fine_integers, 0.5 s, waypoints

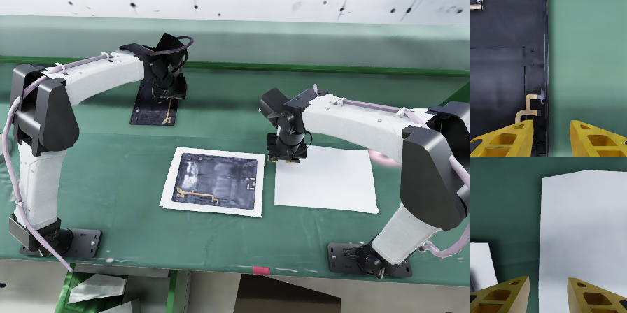R 262 -184 38, 0 0 -100, -4 -100 0, 26. L 496 166 33, 40 2 -92, 0 -100 -2, 25. Camera -18 -70 653, 41 3 -91, 5 -100 -1
26198,-18410,3820,31373,-670,70,2629,49562,16622,3305,-30588,63,-6369,2525

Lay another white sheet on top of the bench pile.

25922,-18285,1138,31161,-1179,-102,2678,49546,16647,3305,-30573,65,-6361,2566
